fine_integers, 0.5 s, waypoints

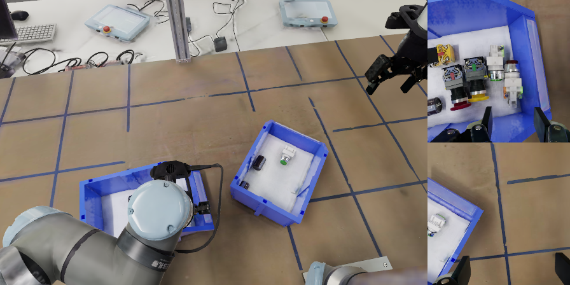R 486 -498 297, -10 2 -99, -10 -100 -1, 88. L 309 55 156, 22 -1 -98, -5 -100 0, 47. Camera 152 2 772, 48 -8 -87, -17 -99 0
48580,-49757,29702,-31215,1488,1576,8759,30880,5501,15635,31167,-728,3457,4737

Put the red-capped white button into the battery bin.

48588,-49770,29717,-31222,1490,1575,8760,32839,5241,6239,31183,-744,3471,4710
